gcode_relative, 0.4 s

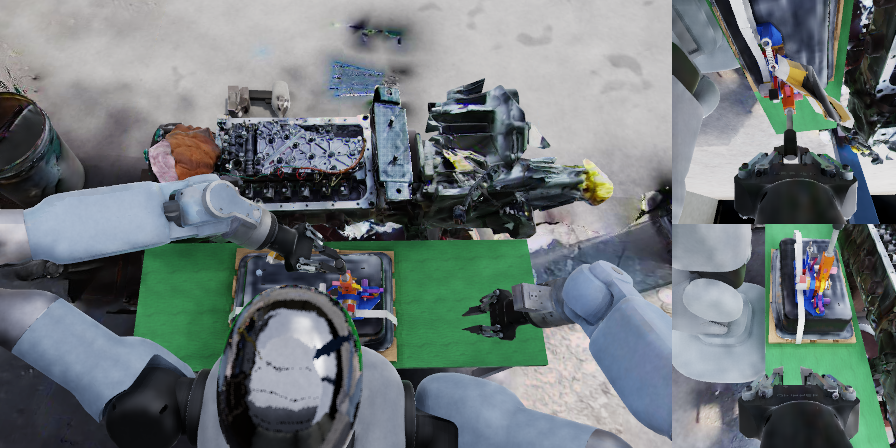R 199 -298 710, 2 45 -89, 100 3 4, 26. L 276 -39 786, -8 -75 -66, 99 -13 2, 20. Camera -28 -38 1726, 38 1 -92, 6 -100 1

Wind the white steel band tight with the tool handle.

T1 G91 G1 X0.0 Y0.0 Z0.0 A0.0 B0.0 C0.0 S26.2
T2 G91 G1 X2.9 Y-45.3 Z-1.4 A3.7 B2.4 C0.8 S0.0
